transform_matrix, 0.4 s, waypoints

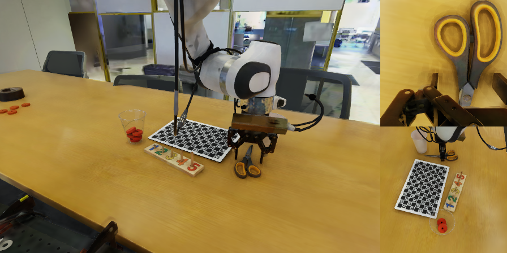R 601 -307 10, -1 0 -100, -12 99 0, 72. Camera -3 -359 407, 83 34 -44, 38 -92 0
matrix: -0.992 -0.124 -0.008 0.601 -0.124 0.992 0.002 -0.307 0.008 0.003 -1.000 0.010; gripper: 0.072

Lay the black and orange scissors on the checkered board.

matrix: -0.992 -0.122 -0.011 0.598 -0.122 0.993 0.004 -0.306 0.011 0.005 -1.000 0.012
